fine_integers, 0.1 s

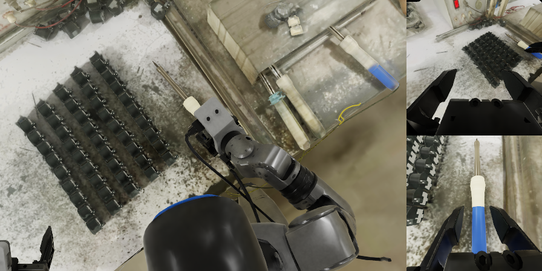R 257 -74 19, 64 25 -72, 36 -93 0, 45. L 162 281 179, 75 -29 -59, -35 -94 2, 82. Camera 88 -4 967, 15 -6 -99, -35 -94 0
25665,-7361,1856,-27484,-5122,-11011,4527,16182,28072,17920,26204,-4576,13180,8180

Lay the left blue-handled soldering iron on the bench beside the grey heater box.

25875,-7378,2050,-27482,-4971,-11179,4582,16183,28078,17925,26208,-4579,13182,8180
